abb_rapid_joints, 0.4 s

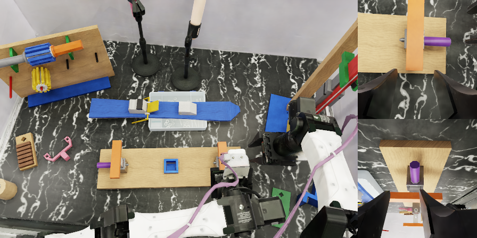R joints -4 99 77 -65 -12 81, 323 -255 115, 5 20 -98, -99 -10 -7, 42. L joints -75 144 140 -73 -53 -79, 239 -173 121, 80 6 -59, 14 -99 8, 51. Camera 57 -41 893, 41 3 -91, 10 -100 1
T_ROB_R: MoveAbsJ [-4.1,99.4,77.1,-65.4,-12.0,80.7], vmax, fine, tool0;
T_ROB_R: g_MoveTo 41.8;
T_ROB_L: MoveAbsJ [-75.2,144.3,139.9,-72.7,-52.7,-78.9], vmax, fine, tool0;
T_ROB_L: g_MoveTo 51.2;

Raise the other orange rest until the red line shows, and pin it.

T_ROB_R: MoveAbsJ [-3.9,101.9,75.5,-66.7,-15.5,79.8], vmax, fine, tool0;
T_ROB_R: g_MoveTo 41.7;
T_ROB_L: MoveAbsJ [-75.8,149.9,146.3,-75.8,-59.1,-75.7], vmax, fine, tool0;
T_ROB_L: g_MoveTo 52.1;
